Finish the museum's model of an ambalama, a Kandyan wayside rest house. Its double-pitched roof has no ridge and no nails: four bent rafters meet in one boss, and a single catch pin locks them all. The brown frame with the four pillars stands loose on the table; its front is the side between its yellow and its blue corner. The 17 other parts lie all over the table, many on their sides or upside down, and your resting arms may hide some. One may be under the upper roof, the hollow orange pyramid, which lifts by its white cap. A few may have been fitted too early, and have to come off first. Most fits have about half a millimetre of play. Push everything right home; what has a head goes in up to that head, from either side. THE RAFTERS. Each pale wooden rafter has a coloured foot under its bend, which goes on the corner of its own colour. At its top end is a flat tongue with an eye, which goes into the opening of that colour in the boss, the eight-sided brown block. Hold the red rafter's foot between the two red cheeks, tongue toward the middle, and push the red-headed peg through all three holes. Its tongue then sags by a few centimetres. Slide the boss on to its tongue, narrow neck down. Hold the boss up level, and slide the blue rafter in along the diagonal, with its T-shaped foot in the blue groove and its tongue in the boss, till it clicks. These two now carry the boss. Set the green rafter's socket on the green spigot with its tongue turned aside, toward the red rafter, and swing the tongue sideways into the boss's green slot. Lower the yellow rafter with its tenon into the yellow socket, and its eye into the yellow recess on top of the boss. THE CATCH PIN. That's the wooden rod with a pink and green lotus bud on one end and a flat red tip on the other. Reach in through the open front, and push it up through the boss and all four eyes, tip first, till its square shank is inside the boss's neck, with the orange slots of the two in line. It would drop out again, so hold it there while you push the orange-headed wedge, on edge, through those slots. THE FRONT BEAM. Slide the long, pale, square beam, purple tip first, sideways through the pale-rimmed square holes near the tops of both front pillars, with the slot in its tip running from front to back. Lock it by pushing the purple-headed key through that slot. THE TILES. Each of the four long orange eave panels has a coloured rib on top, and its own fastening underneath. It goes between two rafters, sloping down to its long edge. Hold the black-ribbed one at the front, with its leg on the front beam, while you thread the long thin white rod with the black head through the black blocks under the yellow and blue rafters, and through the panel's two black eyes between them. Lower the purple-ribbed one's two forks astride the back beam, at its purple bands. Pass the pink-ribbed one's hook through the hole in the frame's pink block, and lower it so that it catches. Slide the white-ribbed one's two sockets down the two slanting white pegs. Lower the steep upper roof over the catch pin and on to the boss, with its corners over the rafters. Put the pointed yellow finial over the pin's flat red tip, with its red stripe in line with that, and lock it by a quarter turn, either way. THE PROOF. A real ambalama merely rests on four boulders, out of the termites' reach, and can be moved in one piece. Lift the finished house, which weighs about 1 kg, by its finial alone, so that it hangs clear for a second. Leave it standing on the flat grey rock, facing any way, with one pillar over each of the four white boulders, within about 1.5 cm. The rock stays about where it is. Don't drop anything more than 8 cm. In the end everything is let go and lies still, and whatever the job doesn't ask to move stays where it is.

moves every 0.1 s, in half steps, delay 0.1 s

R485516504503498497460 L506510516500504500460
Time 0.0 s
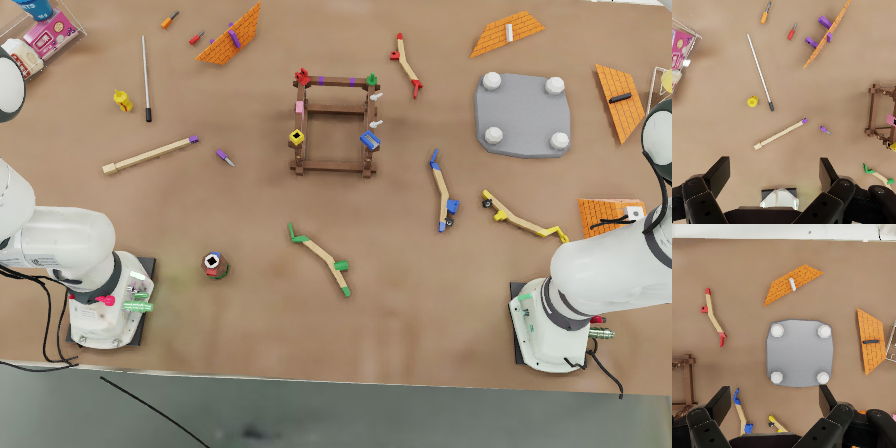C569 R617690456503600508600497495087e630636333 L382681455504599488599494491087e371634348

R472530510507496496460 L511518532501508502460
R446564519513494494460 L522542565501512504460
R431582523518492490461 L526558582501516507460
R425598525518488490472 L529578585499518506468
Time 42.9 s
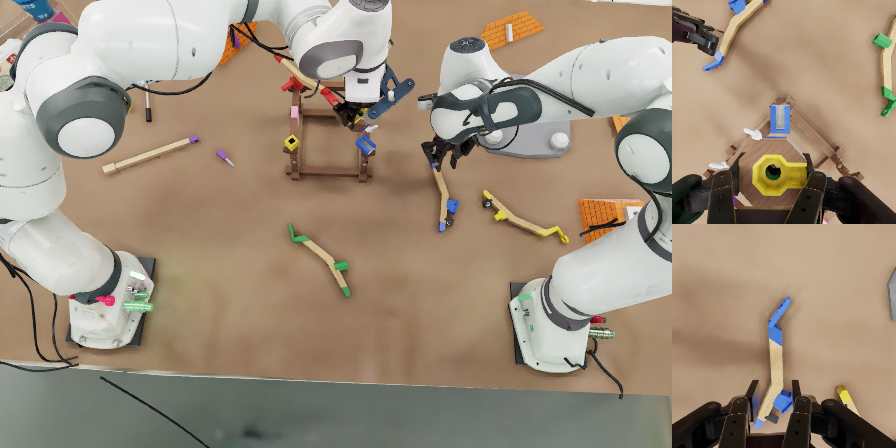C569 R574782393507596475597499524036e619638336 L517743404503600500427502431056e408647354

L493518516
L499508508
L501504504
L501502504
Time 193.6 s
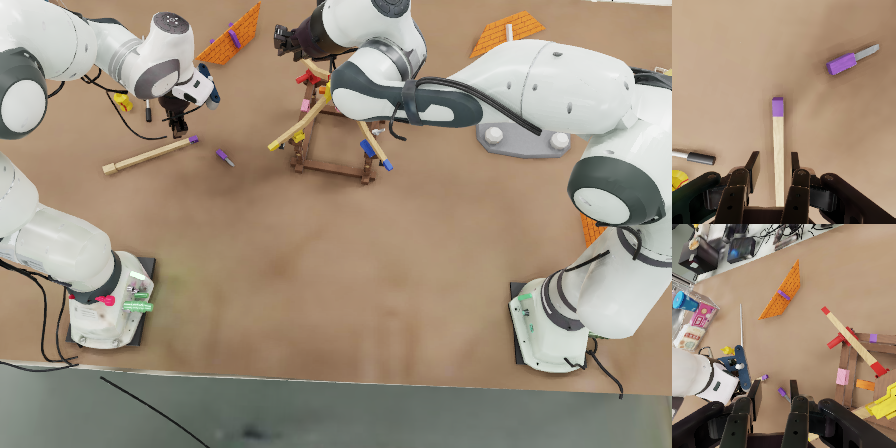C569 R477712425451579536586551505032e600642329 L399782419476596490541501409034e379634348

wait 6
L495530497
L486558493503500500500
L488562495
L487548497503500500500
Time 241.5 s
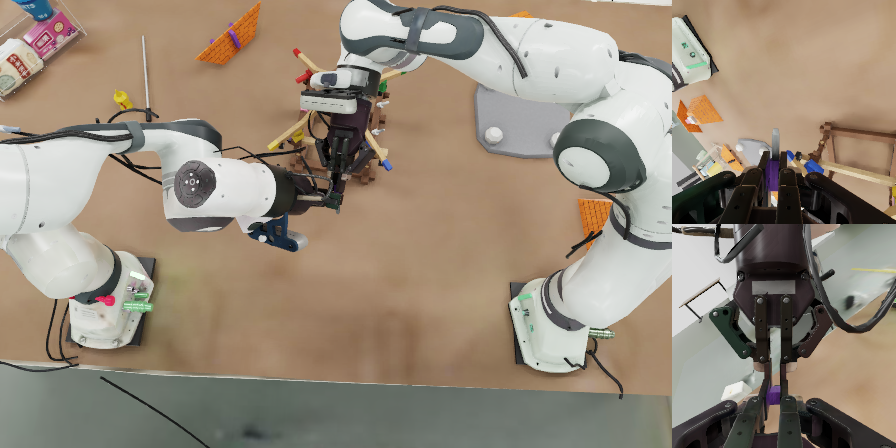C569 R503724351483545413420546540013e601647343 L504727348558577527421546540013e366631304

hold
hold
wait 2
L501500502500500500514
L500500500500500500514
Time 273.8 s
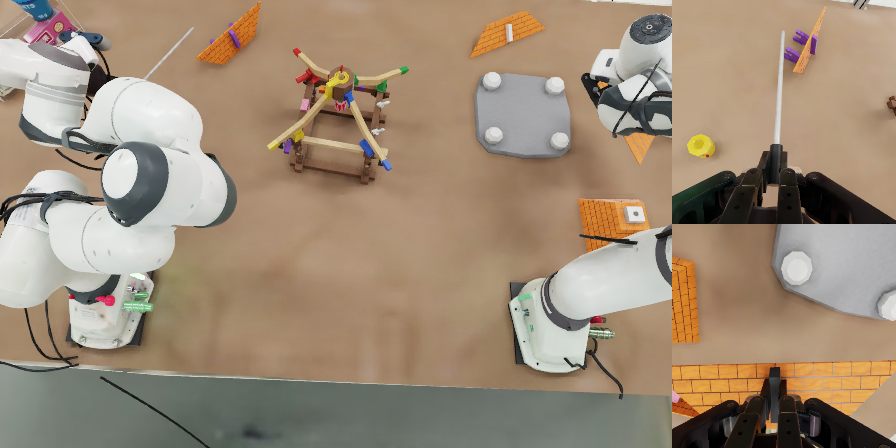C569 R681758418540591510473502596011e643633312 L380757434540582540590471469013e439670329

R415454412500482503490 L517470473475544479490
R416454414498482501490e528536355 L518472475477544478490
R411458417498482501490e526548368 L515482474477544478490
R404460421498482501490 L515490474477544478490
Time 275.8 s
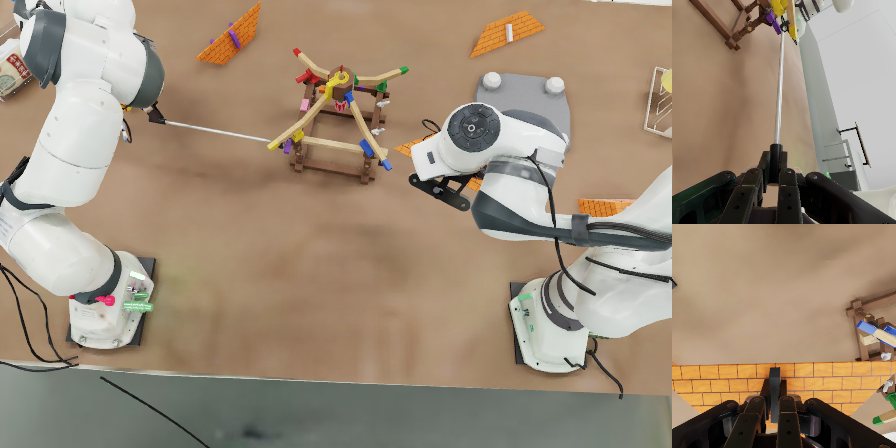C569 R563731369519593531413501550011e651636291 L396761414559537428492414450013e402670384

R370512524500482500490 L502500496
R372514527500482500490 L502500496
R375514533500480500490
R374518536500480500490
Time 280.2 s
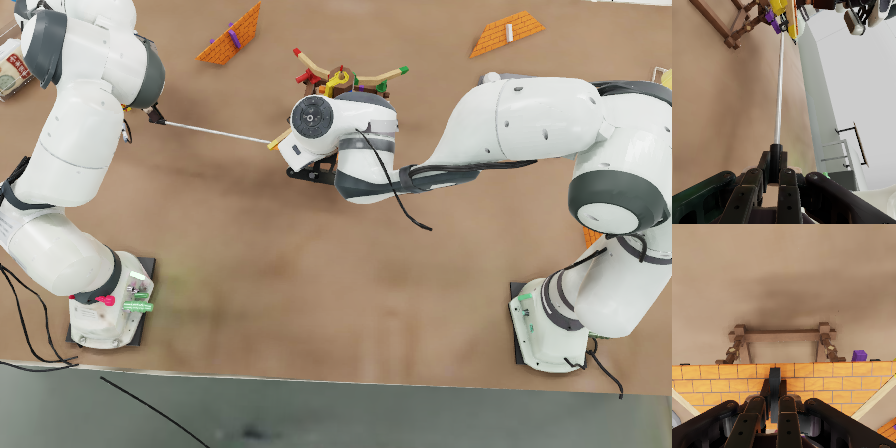C569 R501754392510593536402503520011e597643327 L396761414558536427492413451013e403671385

R498506504
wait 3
L504498499
R499500498 L512496498
L516496497
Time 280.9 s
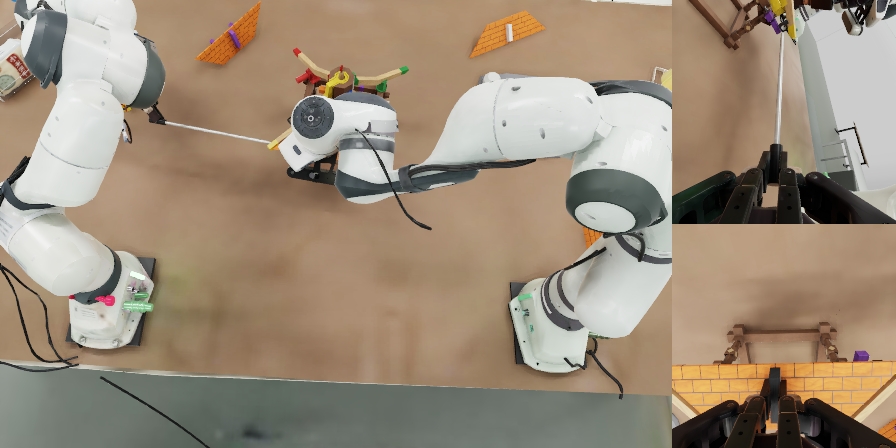C569 R501755393510593536402502520011e596643328 L397761414558536427491413451013e403671384

L517496499
L513496500
L507498499
hold
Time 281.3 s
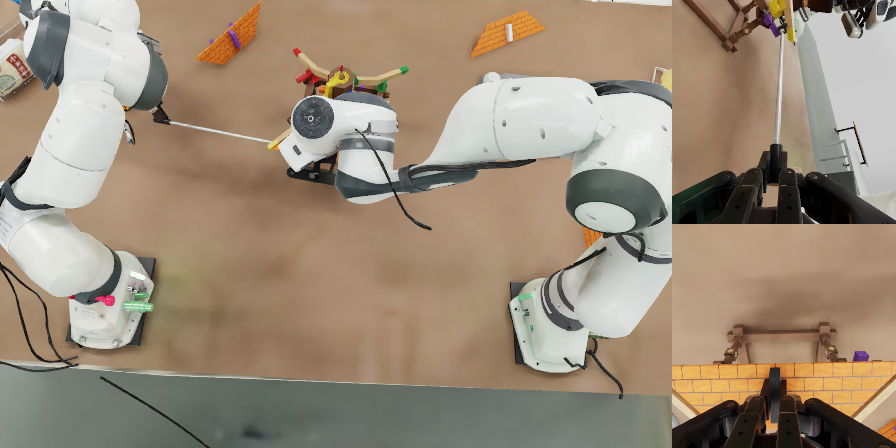C569 R501755393510593536402502520011e596643328 L399760413558536427491413451013e404670383

hold
hold
hold
hold
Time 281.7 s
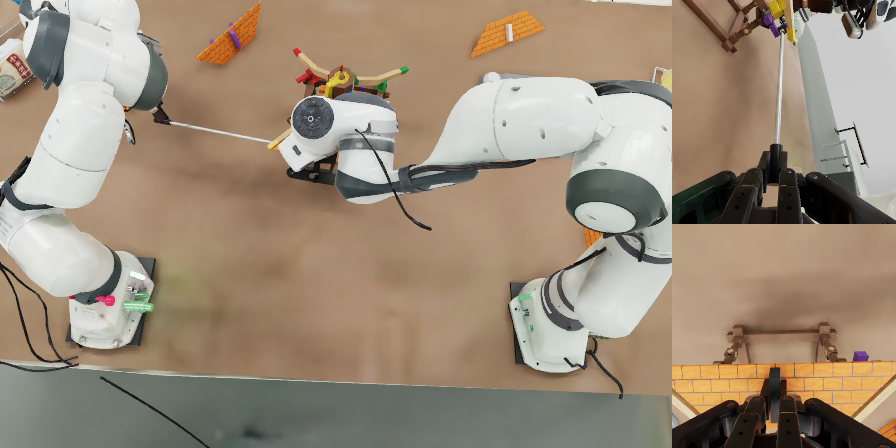C569 R501755393510593536402502520011e596643328 L399760413558536427491413451013e404670383

hold
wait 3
L500502497499498498490
L499506493499496496490
L499504496
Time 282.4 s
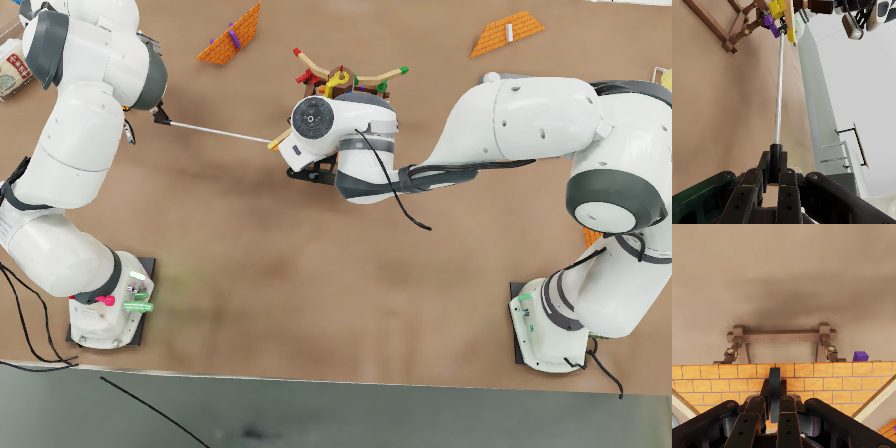C569 R501755393510593536402502520011e596643328 L400761413559536427492413451013e404670383

hold
hold
hold
hold
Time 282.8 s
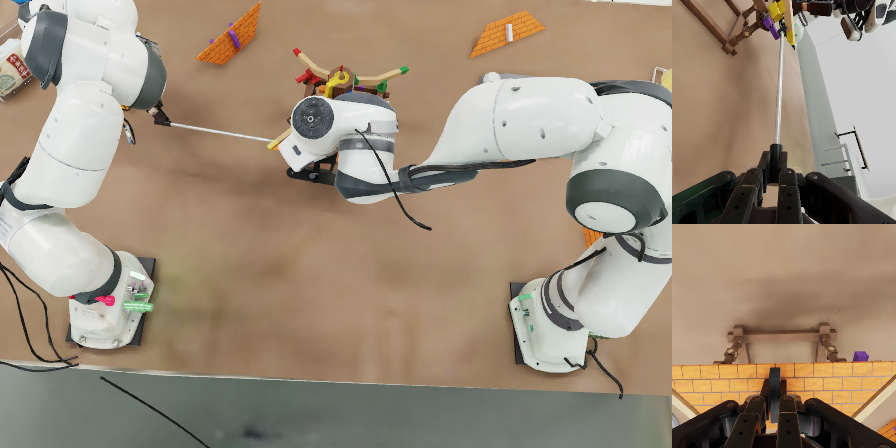C569 R501755393510593536402502520011e596643328 L400761412560535428491414451013e404670383

hold
L499502498
L497502497
L503502497
L510502497
L513502497
L513502497
L512500498
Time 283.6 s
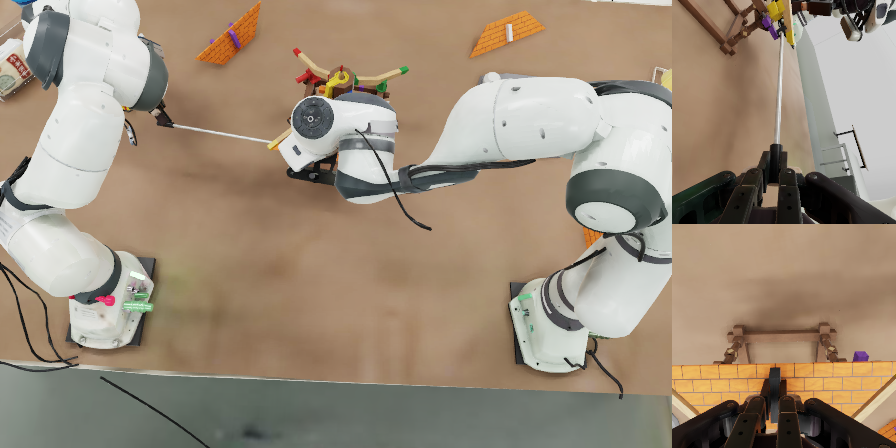C569 R501755393510593536402502520011e596643328 L401761412560534428491413451013e405670383

L512500498
L514500499
L516500497
L513500497
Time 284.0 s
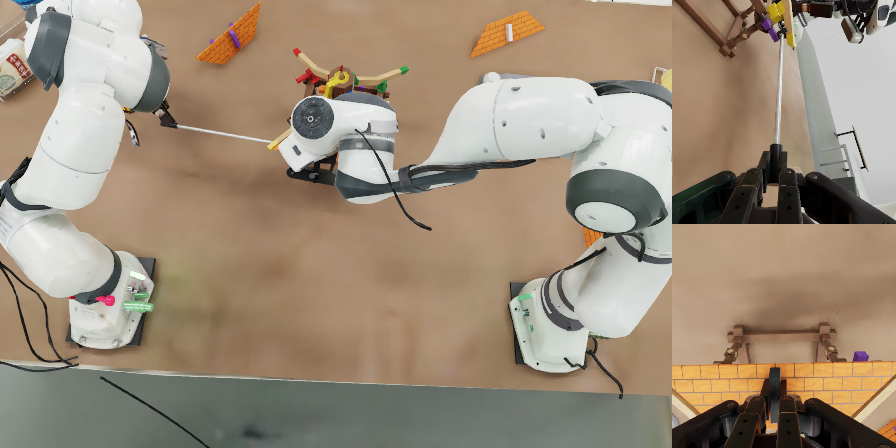C569 R501755393510593536402502520011e596643328 L404761411560534428491413451013e405669382

L513500497
L513500497
L512500498
L512500498
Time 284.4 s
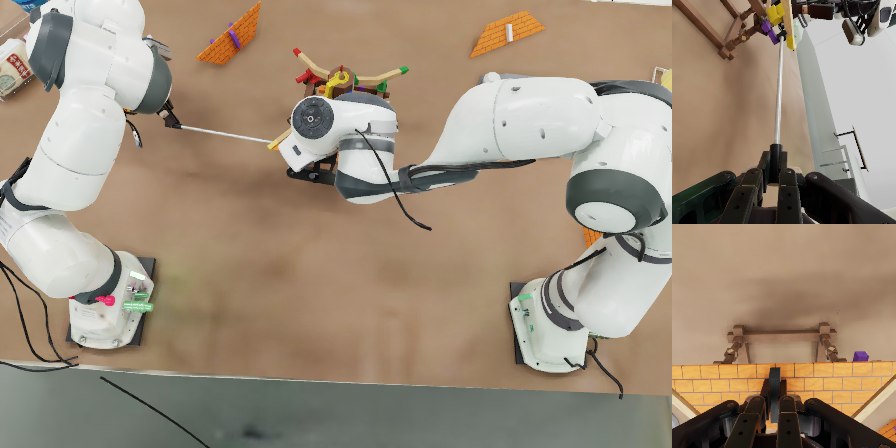C569 R501755393510593536402502520011e596643328 L406761411560534428491413451013e406669381

L514500499
L514500499
L513500497
L512500498
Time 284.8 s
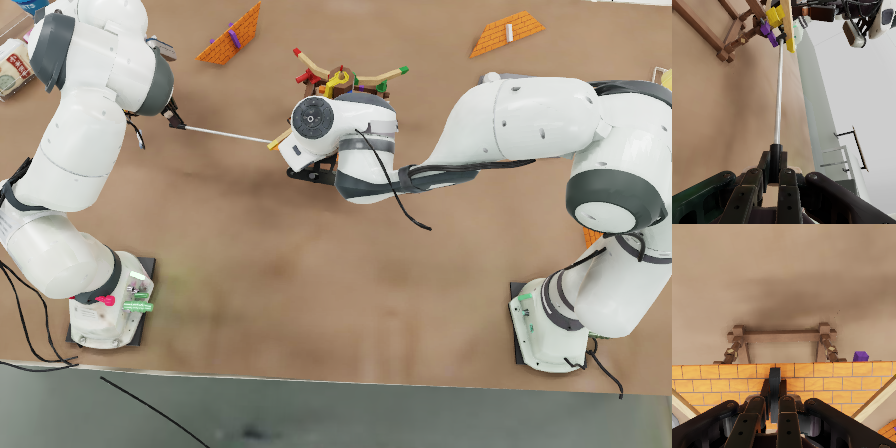C569 R501755393510593536402502520011e596643328 L409761410560534428491413451013e408668380

L512500498
L514500499
L513502497
L512502498
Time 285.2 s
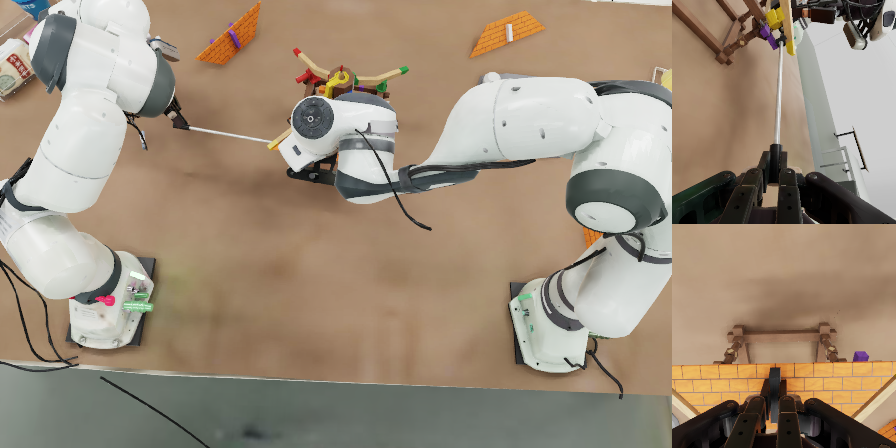C569 R501755393510593536402502520011e596643328 L411761410560534428491413451013e408668379

L513500497
L514500499
L513500497
L512500498
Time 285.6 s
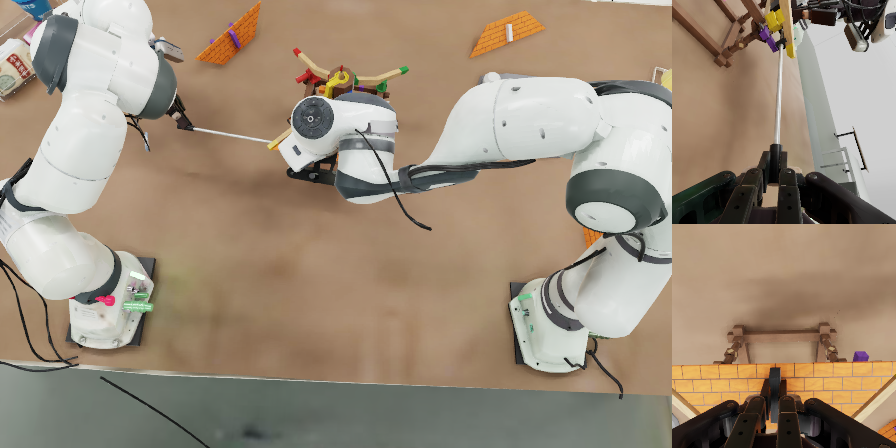C569 R501755393510593536402502520011e596643328 L414761409560534428491413451013e410667378

L513500497
L513500497
L514502499
L513500500
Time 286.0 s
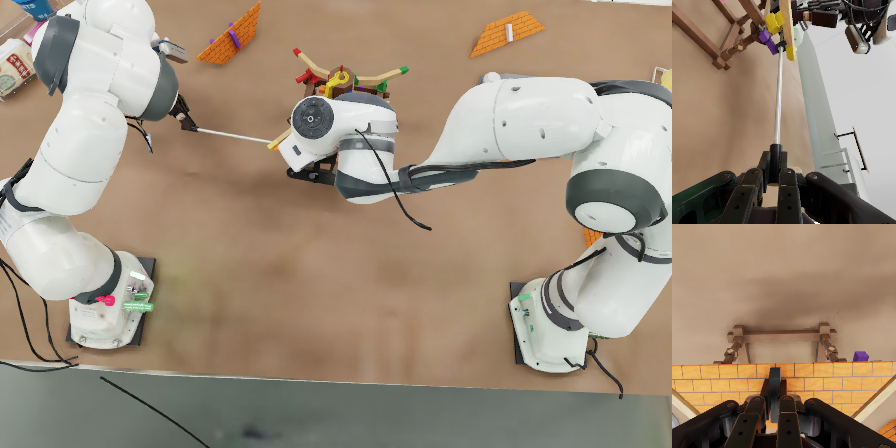C569 R501755393510593536402502520011e596643328 L416761409560534428491413451013e410667377

L512500498
L513500497
L516502497
L514502499
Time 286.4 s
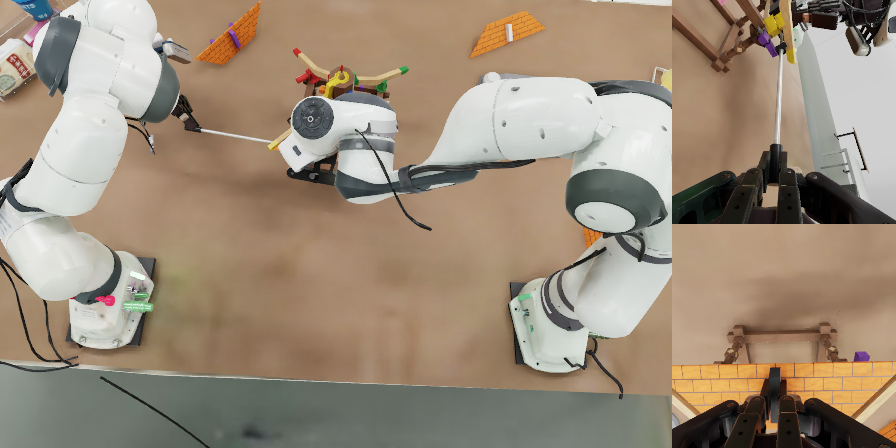C569 R501755393510593536402503520011e596643328 L418761409560534428491413451013e411666376

L507502499
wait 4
L501500502
hold
L506500501
L512500498
L516500497
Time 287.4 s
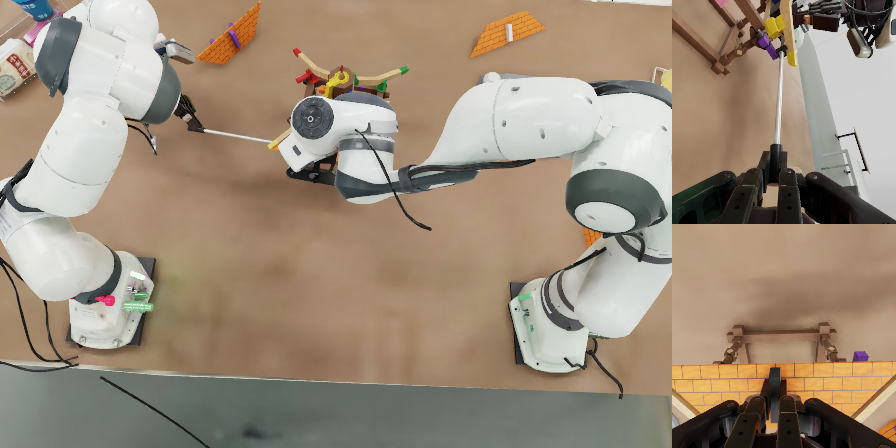C569 R501755393510593536402502520011e596643328 L421761408560534428491413451013e412666375

L516500497
L513498497
L513498497
L515500496
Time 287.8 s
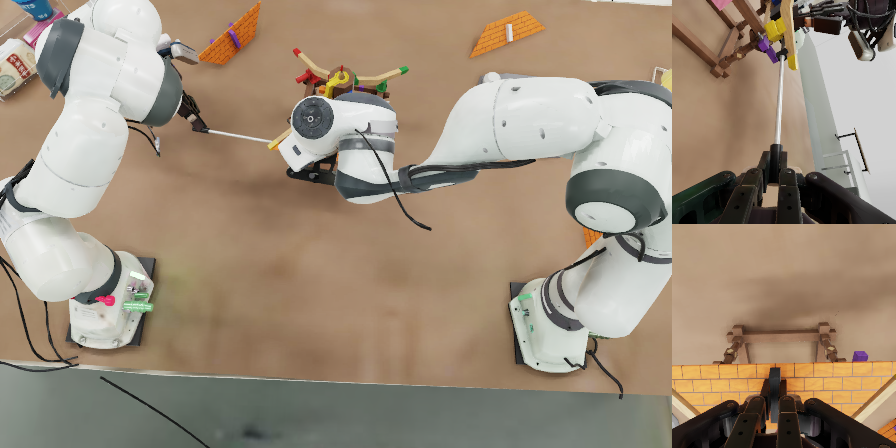C569 R501755393510593536402502520011e596643328 L423761408560535428491414451013e413666374

L515500496
L513500497
L513500497
L515500496
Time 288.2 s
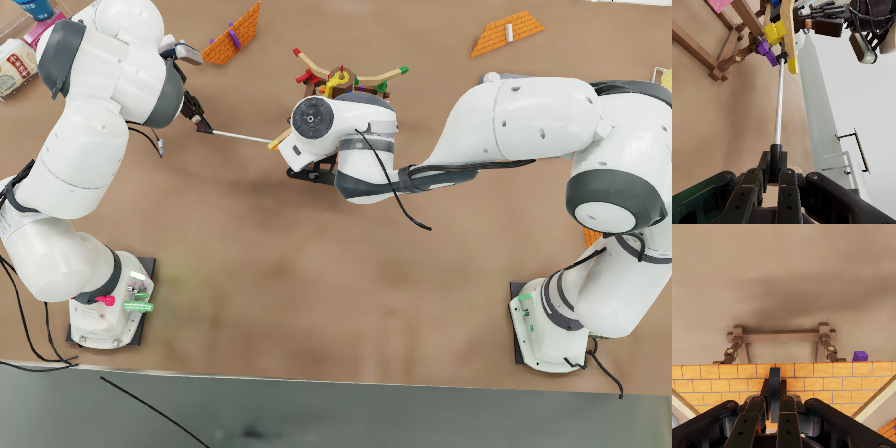C569 R501755393510593536402502520011e596643328 L426761407560535428491414451013e414665373

L513500497
L513498497
L513498497
L515498496
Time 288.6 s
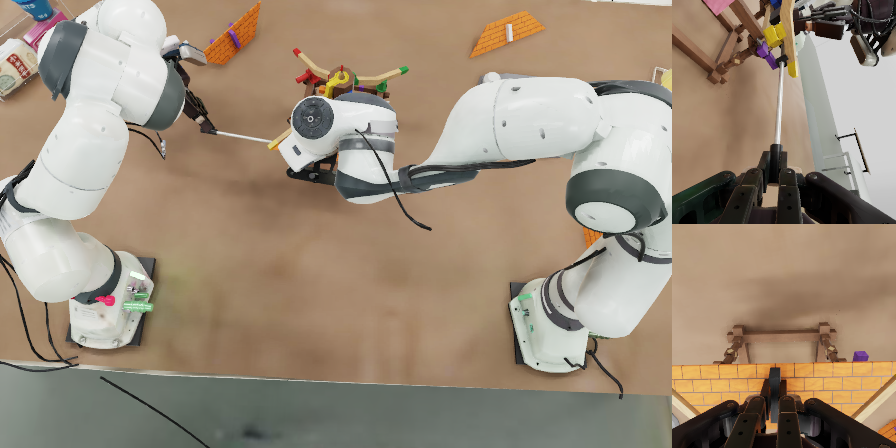C569 R501755393510593536402502520011e596643328 L428761407560535428491414451013e414665372

L515500496
L515500496
L513500497
L513498497
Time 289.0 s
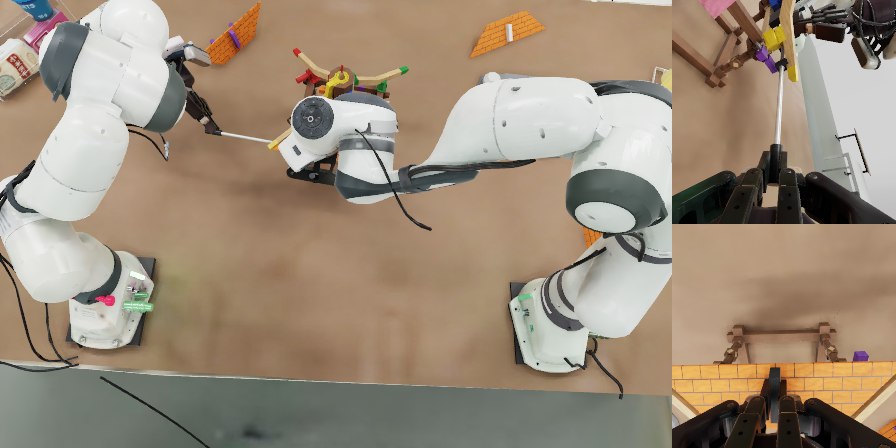C569 R501755393510593536402502520011e596643328 L431761406560535428491414451013e415665371

L515498496
L515500496
L515500496
L513500497
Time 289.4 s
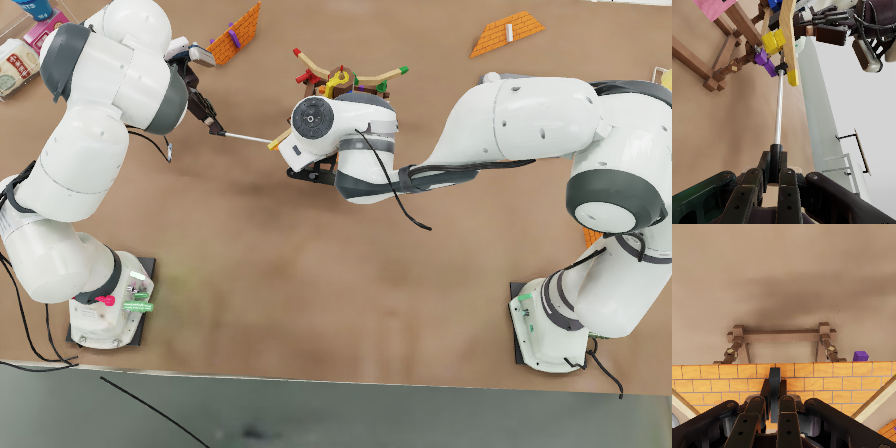C569 R501755393510593536402502520011e596643328 L434761406560535428491414451013e416664370

L513498497
L515500496
L515500496
L513500497
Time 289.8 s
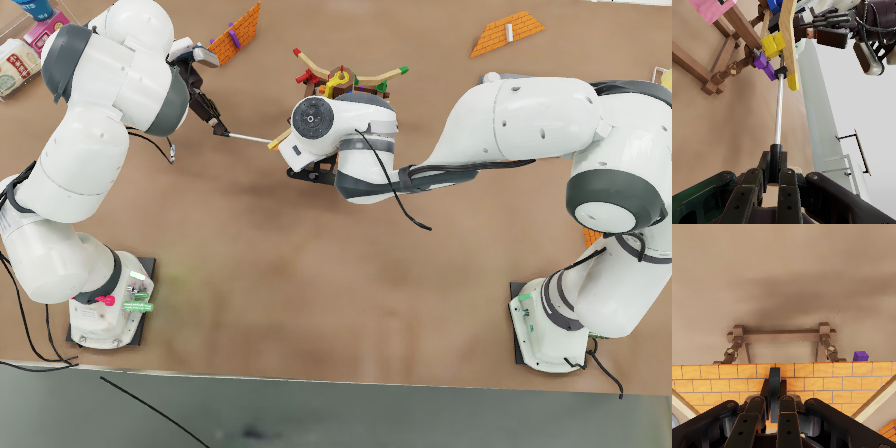C569 R501755393510593536402502520011e596643328 L436761405560535428491414451013e416664369

L513498497
L514498499
L515500496
L515500496
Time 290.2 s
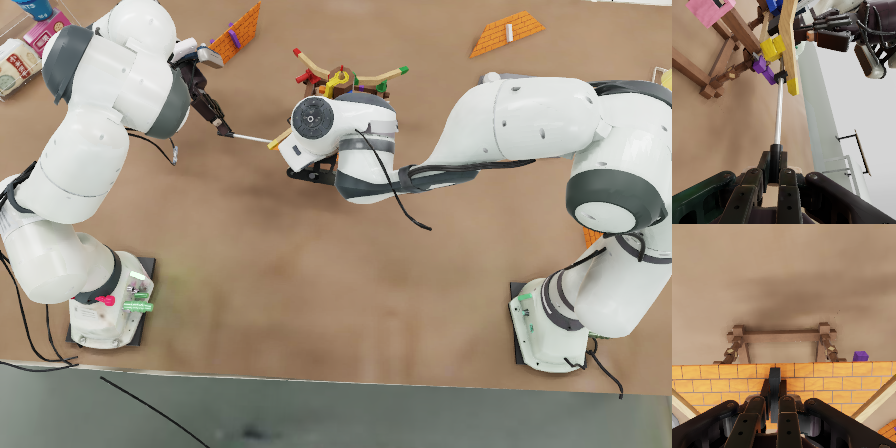C569 R501755393510593536402502520011e596643328 L439761405560535428491414451013e417664368

L515500496
L513498497
L513500497
L513500497
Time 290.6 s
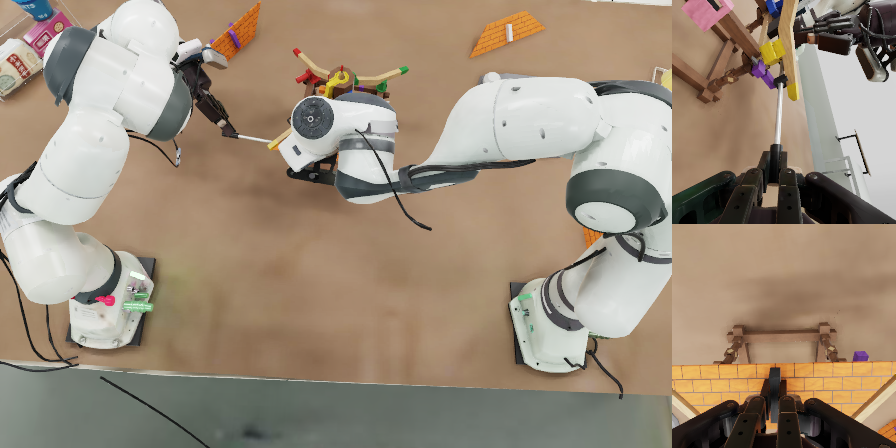C569 R501755393510593536402502520011e596643328 L441761404560535428491414451013e418663367

L513500497
L515498496
L515498496
L515500496
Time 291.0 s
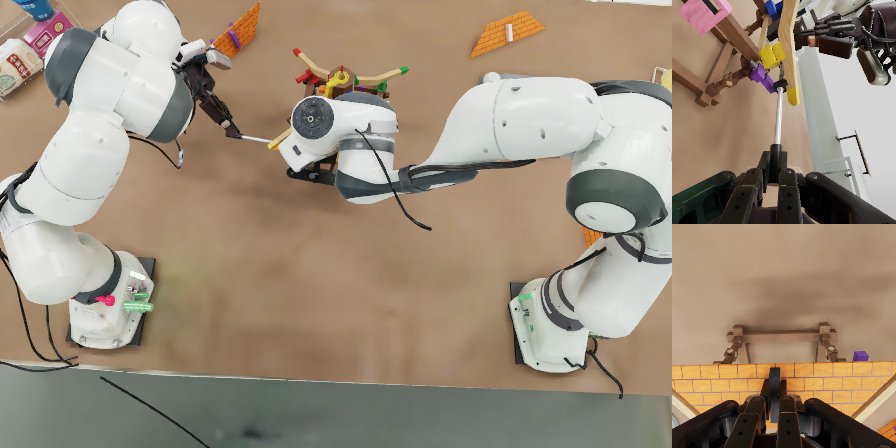C569 R501755393510593536402502520011e596643328 L444761404560535428491414451013e419663366

L513500497
L513500497
L513500497
L516500497
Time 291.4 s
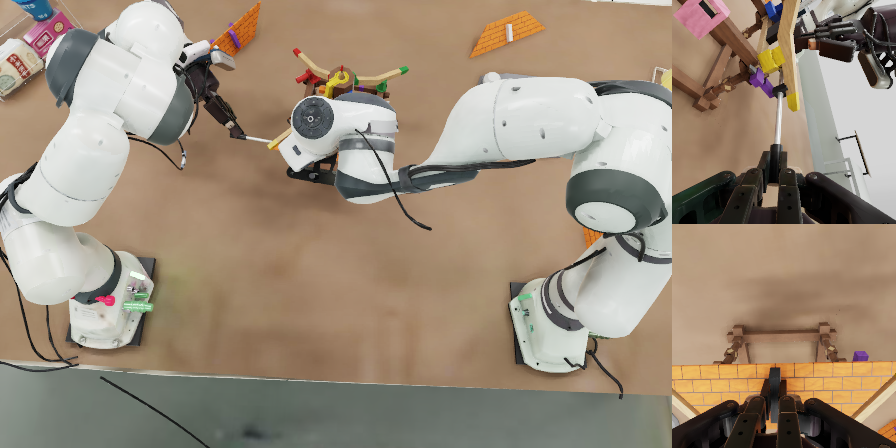C569 R501755393510593536402502520011e596643328 L446761403560535428491414451013e419663365

L516500497
L516498497
L516498497
L516498497
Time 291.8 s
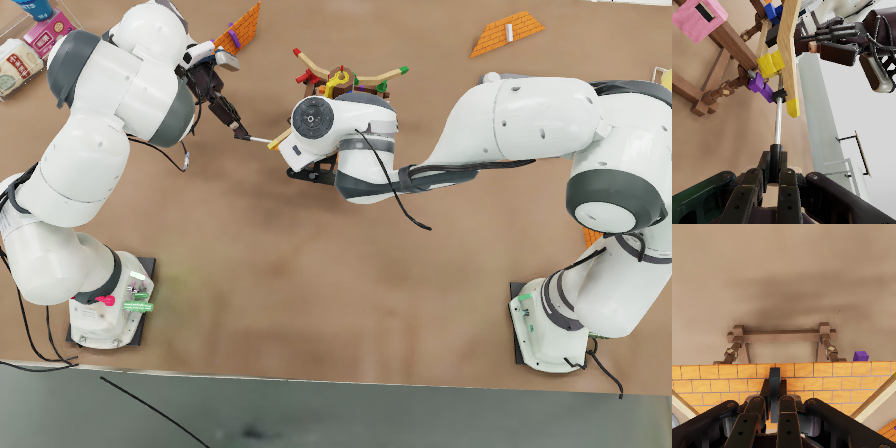C569 R501755393510593536402502520011e596643328 L449761403560535428491413451013e420663365

L513500497
L515500496
L515500496
L516500497
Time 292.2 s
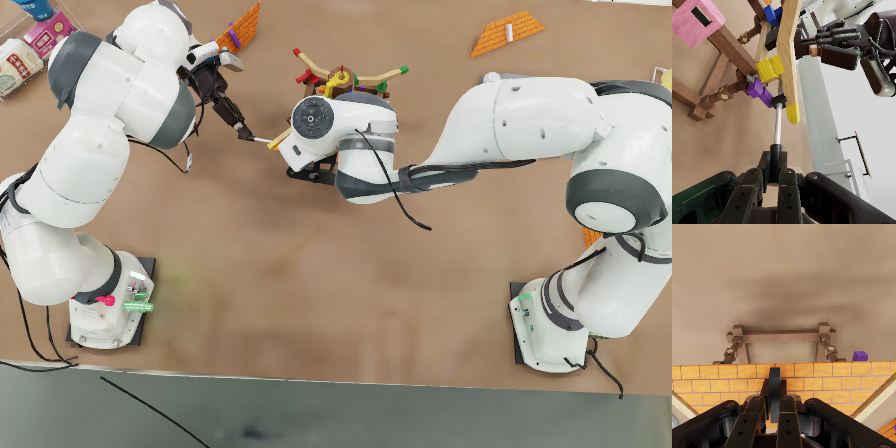C569 R501755393510593536402502520011e596643328 L452761402560535428491413451013e420663364

L513500497
L513500497
L513500497
L516500497
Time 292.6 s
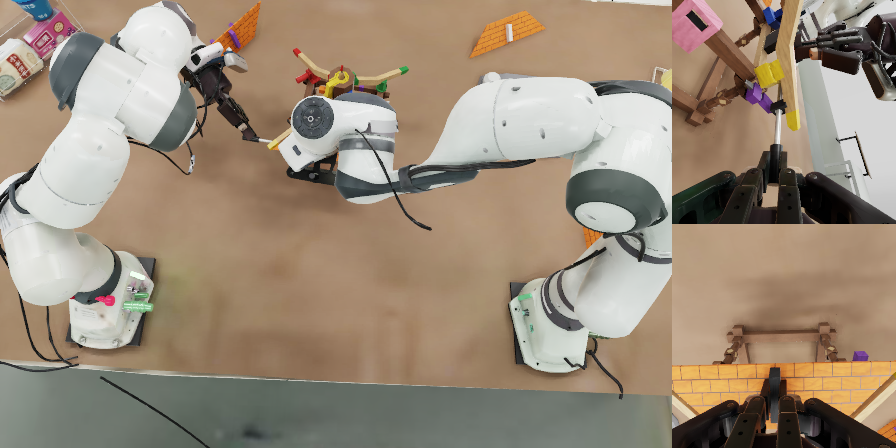C569 R501755393510593536402502520011e596643328 L454761402560535428491413451013e421663363

L516500497
L513498497
L513498497
L514500499
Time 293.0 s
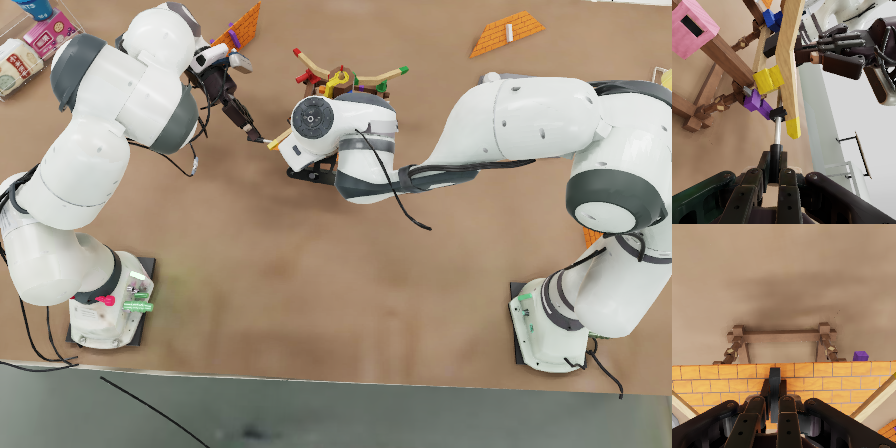C569 R501755393510593536402502520011e596643328 L457761401560535428491414451013e422663362

L514500499
L514500499
L513500497
L513500497
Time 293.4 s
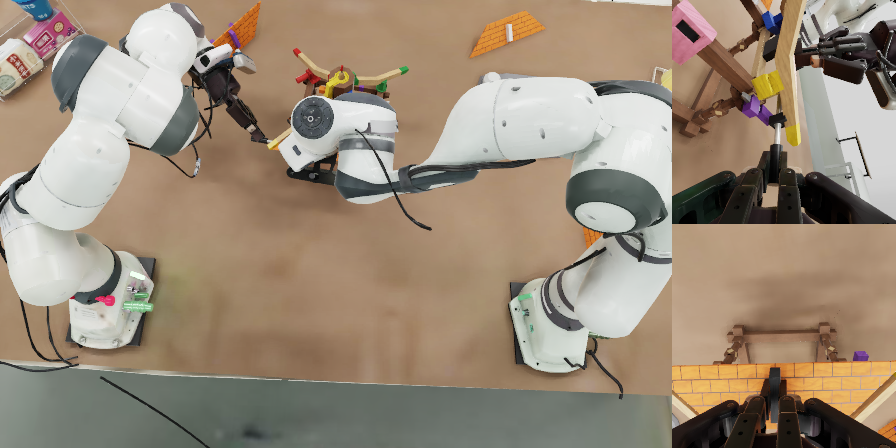C569 R501755393510593536402502520011e596643328 L459761401560535428491413451013e422663361

L514500499
L514500499
L514500499
L516500497
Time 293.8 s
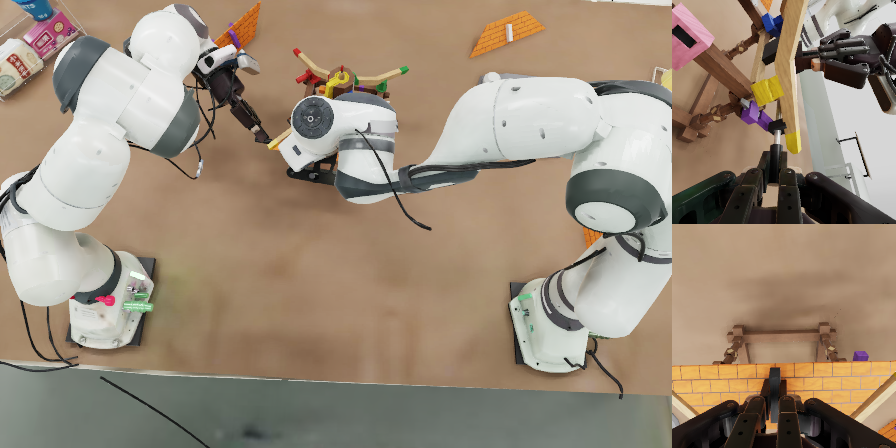C569 R501755393510593536402502520011e596643328 L462761400560535428491413451013e423663361

L519500498
L516500497
L516500497
L519498498
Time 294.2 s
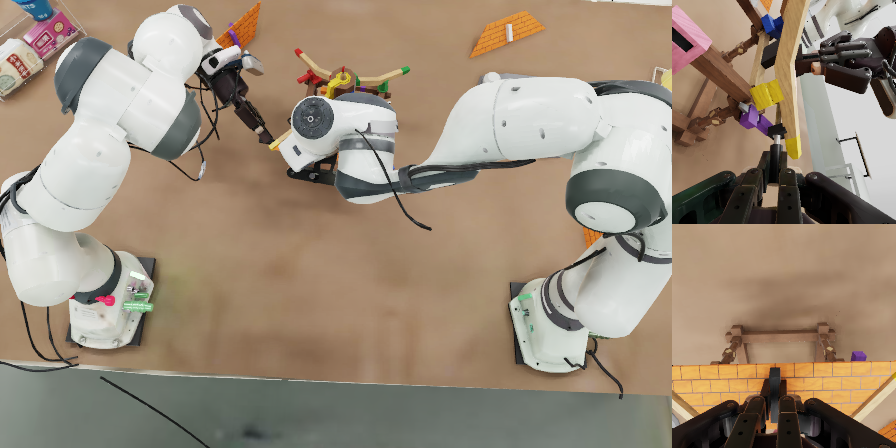C569 R501755393510593536402503520011e596643328 L464761400560535428491413451013e423663360

L519498498
L510500500
hold
hold
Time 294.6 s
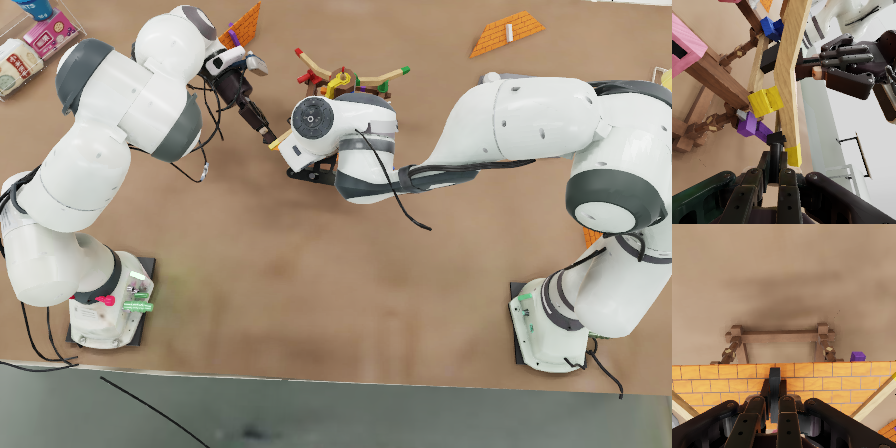C569 R501755393510593536402502520011e596643328 L466761400560535428491413451013e424663359

hold
R503498500 L500498500
R506498501
R506498501 L502498499
R504498499 L505498496
R504500499 L507500496
R504500499 L510500497
L507498496
L504498499
L503498497
L503498497
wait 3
R500500500500500500514 L502500499500500500514
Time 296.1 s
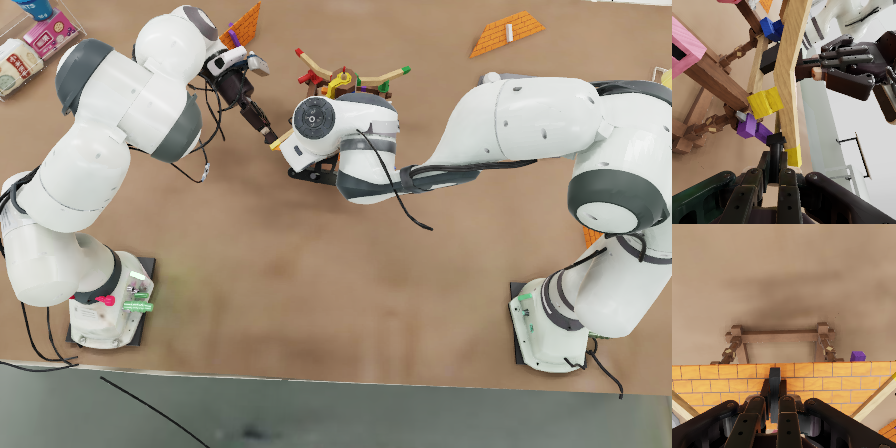C569 R502755393510593536402502520011e597643328 L467761399560535428491413451013e424663359

R500500500500500500510 L502500499500500500511
R500500500500500500510 L502500499500500500511
R503504500
R503506500
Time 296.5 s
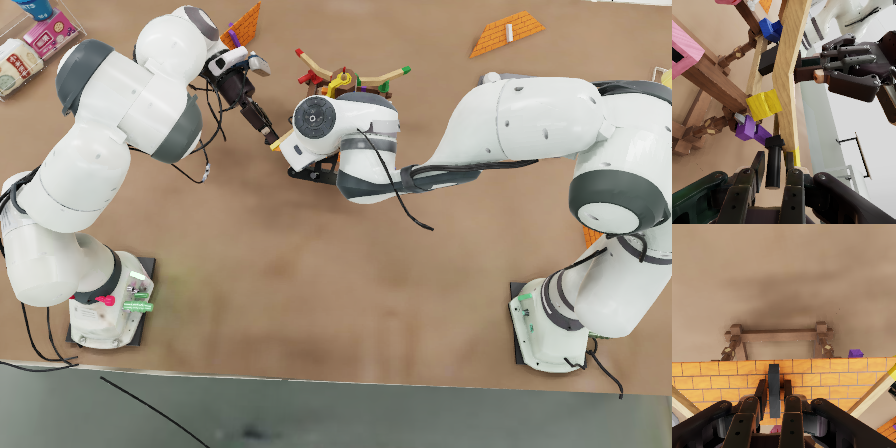C569 R501755393509593536402502520021e597643327 L468761399560535428491414451024e424663359

hold
hold
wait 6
R499488496 L492496509
R498478491 L486492517
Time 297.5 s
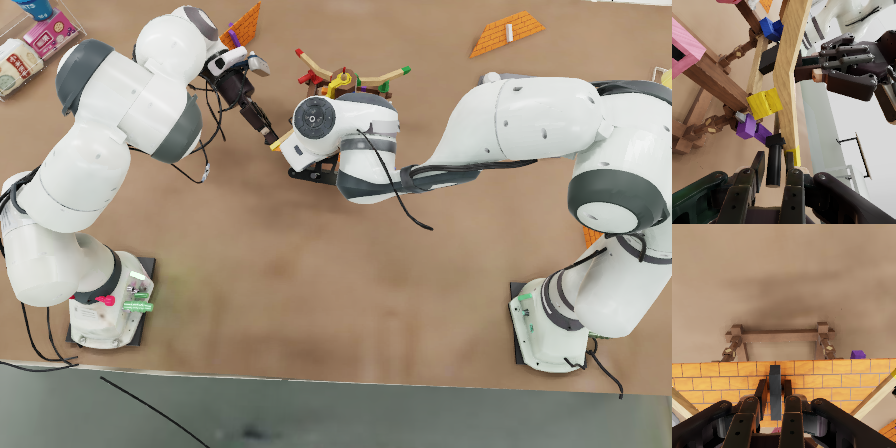C569 R502755393510593536402502520021e597643328 L467761399560535428491414451024e424663359

R497466484 L478486526
R499460480 L477486529
R499456480 L473486533
R501452479 L471486537
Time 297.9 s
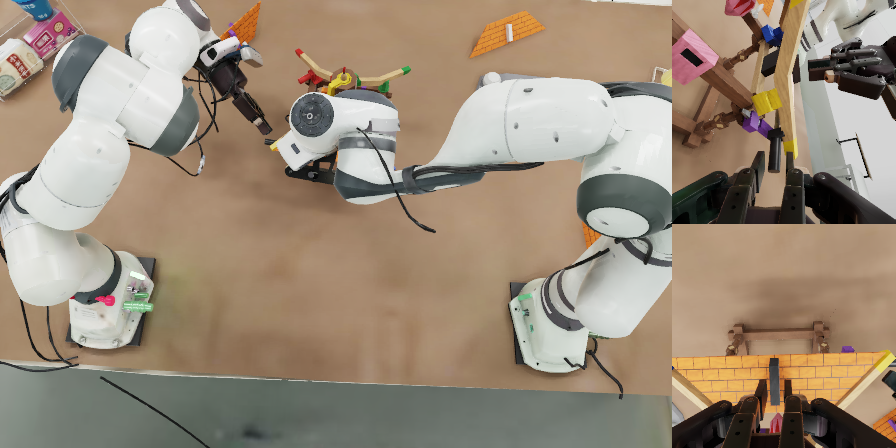C569 R500749391509593537402502520021e598641326 L463758404561535429491414450024e422663361

R501452479 L470484535
R499456480 L473486533
R500476487 L486494517
R501494494 L497500505
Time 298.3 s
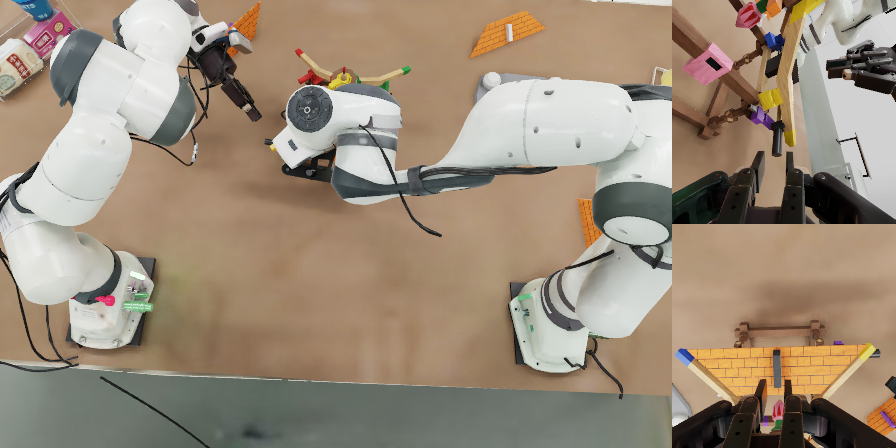C569 R500739387509593537402502520021e601639323 L457755412561535429491414450024e420664366

R502504499 L503504497
L504502499
hold
hold
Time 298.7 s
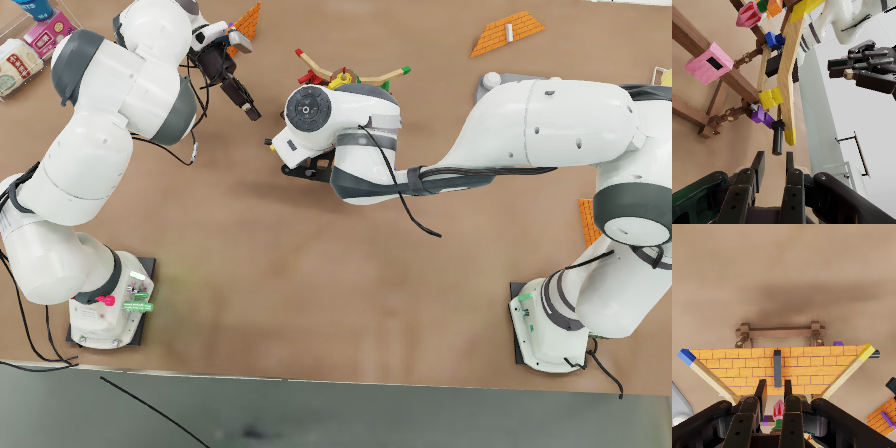C569 R500739386510593536402502520021e601639323 L457755411560535428491413451024e420665367

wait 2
R495488512498504504540 L491496518503494503500
R486476527498510510540 L481494536508488506500
R469454557497522518540 L463484572515480511500
R454446574495530522540 L454480592520472515500
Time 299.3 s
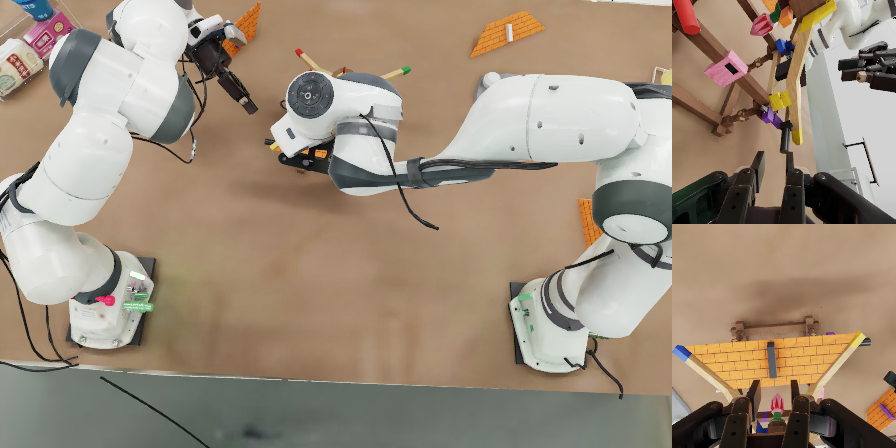C569 R498735391506594535404497527038e601640324 L454754418563540434497415447024e419664367

R445448587495534525540 L449484604521468516500
R446456588495536525535 L448492600521468516500
R443468588498534525525 L449506602522470518500
R441474592499534527516 L449512604522470518500
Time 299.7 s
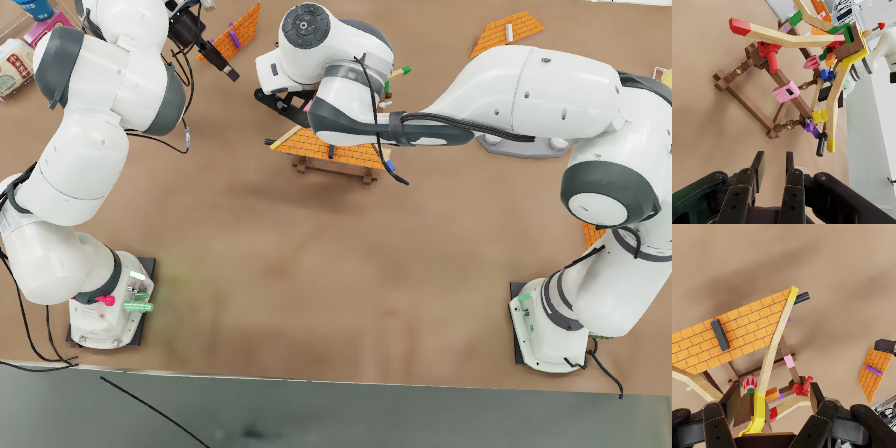C569 R487725409496595531416480550077e595645331 L442752440570557457521426436024e416661367

R438492595499536527506 L449520604521470516500
R439504596499534527500 L449526604521470516500
R446514583501528523500 L447532603521470516500
R455518571501524520500 L449534602520470518500
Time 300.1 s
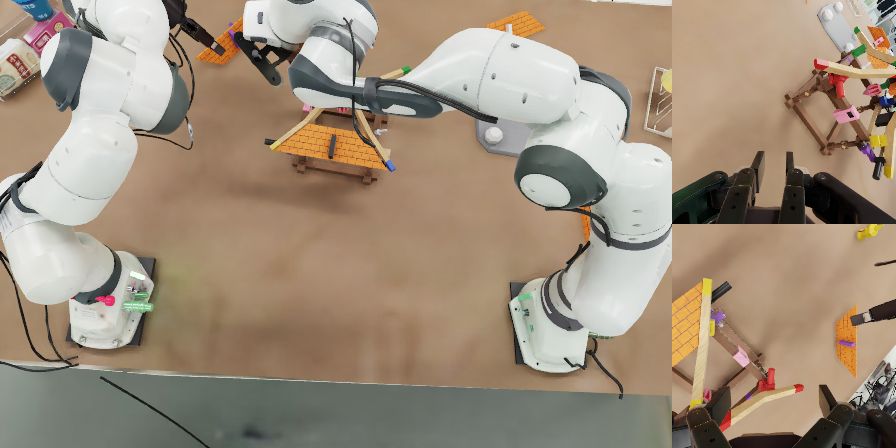C569 R476723427487594533435467568087e587654340 L432755460569570481542440432024e417663368

R468514547500516513500 L452542599520470518500
R477508535500510510500 L452546599521472516500
R490502513501506504500 L458546584519476513500
L465544570513478510500
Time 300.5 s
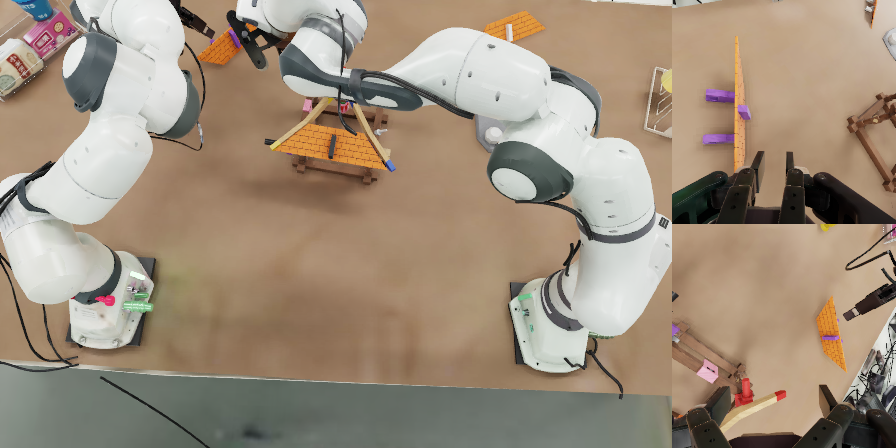C569 R469726439481591535449460576087e581663346 L420765484559580510566459437024e421671372

L477530550509486508500
L484522537507490505500
L493508516
L494504505
